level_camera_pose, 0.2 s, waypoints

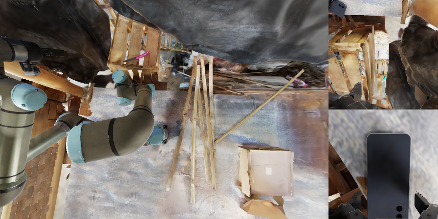R -273 977 286, 0 100 -3, -58 -3 -82, 88. L -538 556 369, 4 87 50, -100 1 5, 87. Camera 984, -3 99 16, 100 3 0
R432744321500600497442497418088 L366639342504587550400501505087

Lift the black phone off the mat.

R432748321500600497442497419088
